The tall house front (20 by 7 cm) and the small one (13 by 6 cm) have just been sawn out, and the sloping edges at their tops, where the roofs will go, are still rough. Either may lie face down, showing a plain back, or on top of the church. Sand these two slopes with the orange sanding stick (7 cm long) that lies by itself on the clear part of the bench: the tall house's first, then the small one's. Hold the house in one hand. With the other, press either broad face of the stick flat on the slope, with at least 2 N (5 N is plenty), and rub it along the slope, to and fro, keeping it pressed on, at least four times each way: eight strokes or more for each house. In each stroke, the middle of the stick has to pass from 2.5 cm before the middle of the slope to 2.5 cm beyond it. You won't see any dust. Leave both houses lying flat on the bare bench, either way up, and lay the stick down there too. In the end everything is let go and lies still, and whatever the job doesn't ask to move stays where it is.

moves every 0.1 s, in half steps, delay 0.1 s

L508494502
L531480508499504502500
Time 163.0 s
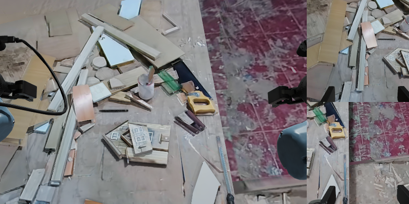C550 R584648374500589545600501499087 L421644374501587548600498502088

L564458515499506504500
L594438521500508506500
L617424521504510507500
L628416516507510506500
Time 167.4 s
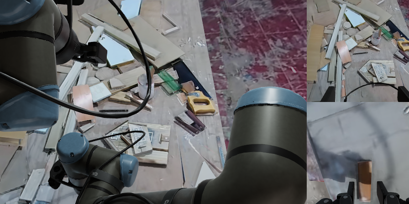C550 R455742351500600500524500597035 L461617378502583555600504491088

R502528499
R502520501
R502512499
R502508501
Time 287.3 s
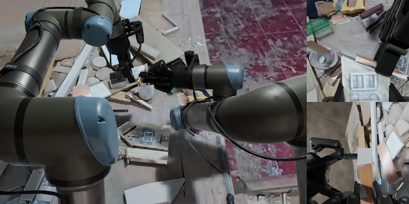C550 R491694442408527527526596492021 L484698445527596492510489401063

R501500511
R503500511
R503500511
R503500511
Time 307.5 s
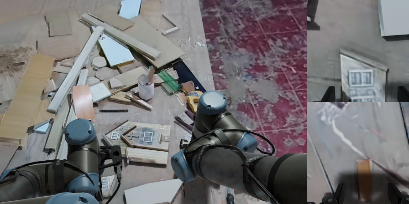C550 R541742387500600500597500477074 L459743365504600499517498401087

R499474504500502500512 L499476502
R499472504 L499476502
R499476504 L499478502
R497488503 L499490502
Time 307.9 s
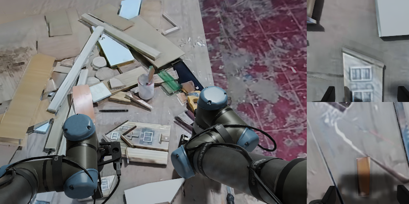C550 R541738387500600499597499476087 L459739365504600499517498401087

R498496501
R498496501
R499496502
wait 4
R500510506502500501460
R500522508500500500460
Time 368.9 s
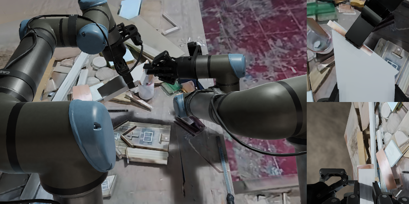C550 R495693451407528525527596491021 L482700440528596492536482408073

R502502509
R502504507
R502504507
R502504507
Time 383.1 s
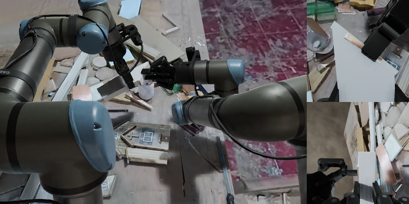C550 R493694445408528525527596491021 L482700440528596492535482408073

R495498488
R494500490
R495500488
R494500490
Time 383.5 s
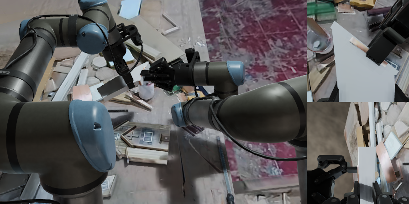C550 R492694443408528525527596491021 L482700440528596492535482408073

R496498491
R496498493
R496498491
R496500493
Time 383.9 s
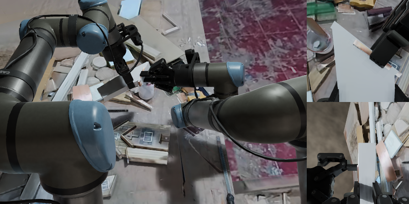C550 R492693442408528525527596491021 L482700440528596492535482408073

R496500493
R496500493
R496500491
R496500491
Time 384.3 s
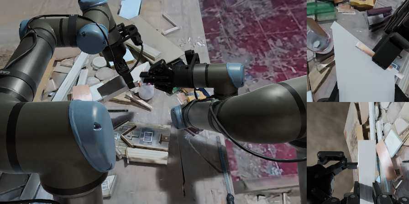C550 R492693441408528525527596491021 L482700440528596492535482408073

R496500493
R496500493
R496500493
R495498495
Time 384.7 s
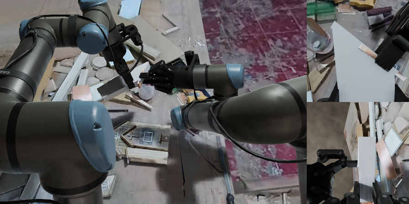C550 R491693440408528525527596491021 L482700440528596492535482408073

R497498497
R497500497
R497500497
R497500497
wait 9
R499500502498500501490
R501500504
R502500507
R504502509
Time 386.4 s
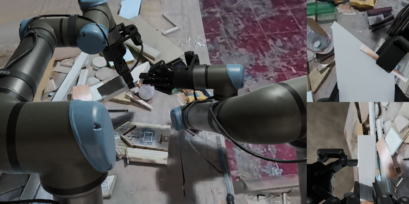C550 R491693440407528525526596490021 L482699440529596492535482408073

R503504511
R503504513
R503504513
R503504513
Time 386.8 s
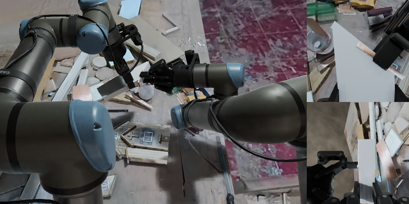C550 R492693442407528525526596490021 L482699440528596492535482408073

R503504511
R503504511
R503504513
R503504513
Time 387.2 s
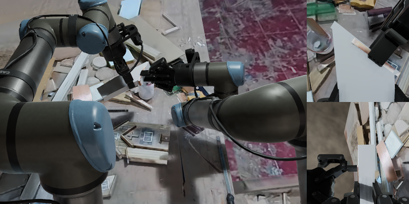C550 R492693443407528525526596490021 L482699440528596492536482408073

R503502513
R503504511
R503504513
R503504513
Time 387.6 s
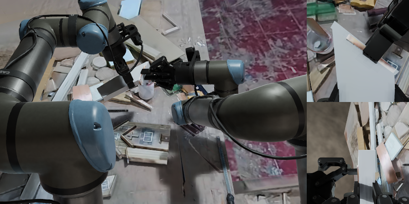C550 R493693445407528525526596490021 L482699440528596492536482408073

R505504514
R503504511
R503504511
R503504511
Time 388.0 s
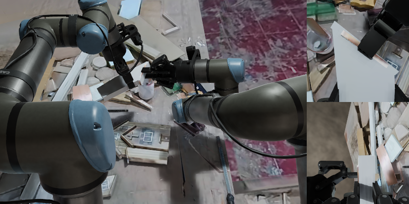C550 R493693447407528525526596490021 L482699440528596492536482408073

R503504513
R503504513
R503504513
R503504511
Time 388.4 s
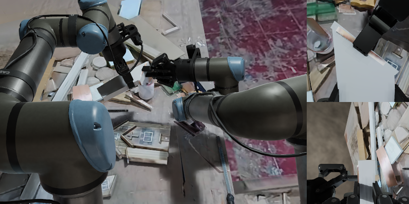C550 R494694449407528525526596490021 L482699440528596492536482408073

R503504511
R503504511
R503504511
R503504511
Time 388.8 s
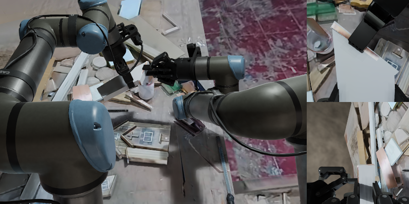C550 R494694450407528525526596490021 L482699440528596492536482408073

R504504509
R502504509
R502504507
R502502509
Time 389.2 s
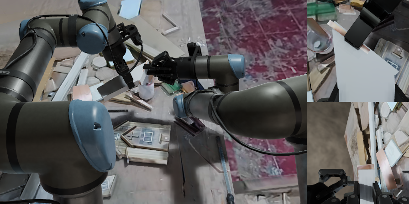C550 R494694451407528525526596490021 L482699440529596492536482408073

R502504507
R502504509
R502504507
R502504509
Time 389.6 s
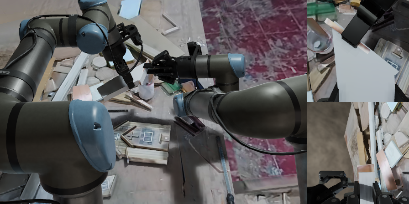C550 R495694452407528525526596490021 L482699440528596492536482408073

R502504507
R502504509
R502504507
R502502507
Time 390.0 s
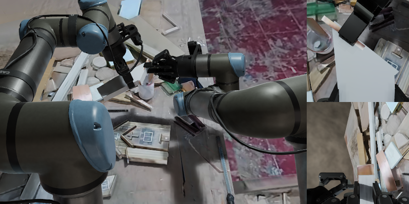C550 R495694453407528525526596490021 L482699440528596492536482408073

R501502504
R501502502
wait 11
R499502498
R498502493
R495502488
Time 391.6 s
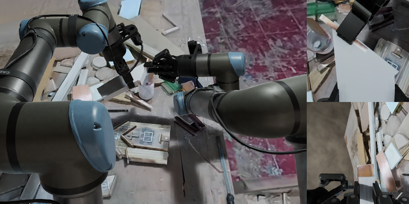C550 R495694453407528525526596490021 L482699440529596492536482408073

R493500486
R493500486
R493500486
R493500486
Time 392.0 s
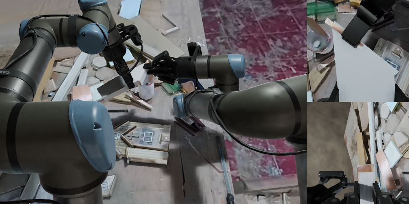C550 R494694451407528525526596490021 L482700440528596492536482408072

R494498484
R494498484
R494498484
R493500486
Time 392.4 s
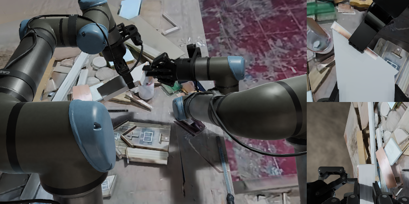C550 R494694449407528525526596490021 L482700440528596492536482408072

R493500486
R493500486
R493500486
R493500486
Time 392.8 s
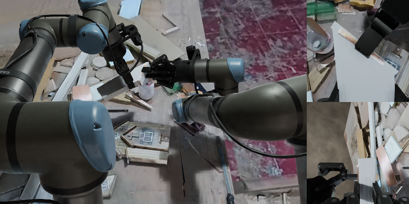C550 R493694447407528525526596490021 L482700440528596492535482408072

R493500486
R493500486
R493500486
R495500486
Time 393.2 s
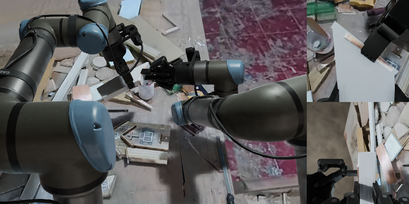C550 R492694445407528525526596490021 L482700440528596492536482408072

R495500486
R495500488
R494500490
R496500491
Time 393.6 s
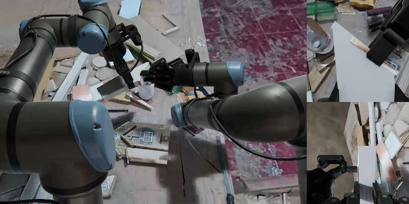C550 R492694443407528525526596490021 L482700440528596492535482408072

R496500491
R496500493
R496500493
R496498493
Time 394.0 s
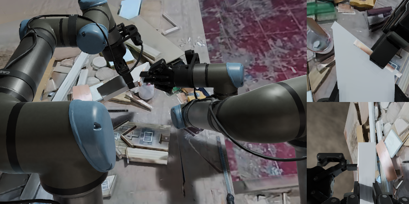C550 R492694442407528525526596490021 L482700440528596492535482408072

R496498491
R496498493
R496500493
R496500493
